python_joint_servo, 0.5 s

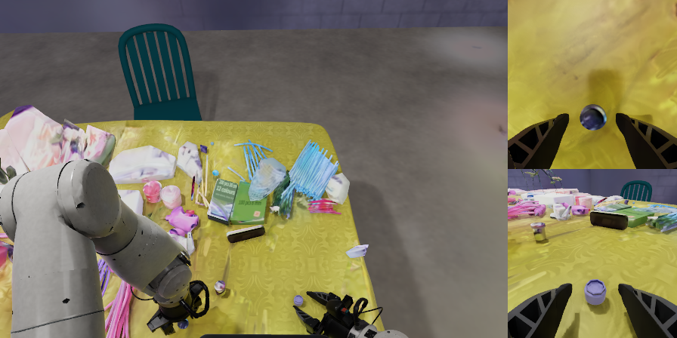R joints -112 -73 89 -106 2 7 39, 370 -94 26, 65 67 -36, 72 -69 0, 50. L joints -30 -78 84 -110 142 0 16, 321 206 15, 0 0 -100, 72 -69 0, 50. Camera -37 -5 918, 70 4 -71, 3 -100 -3
right.servo_j([-1.963, -1.267, 1.549, -1.849, 0.031, 0.116, 0.684])
right.gripper.move(0.050)
left.servo_j([-0.531, -1.363, 1.459, -1.913, 2.479, 0.003, 0.282])
left.gripper.move(0.050)

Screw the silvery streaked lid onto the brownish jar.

right.gripper.move(0.051)
left.gripper.move(0.000)
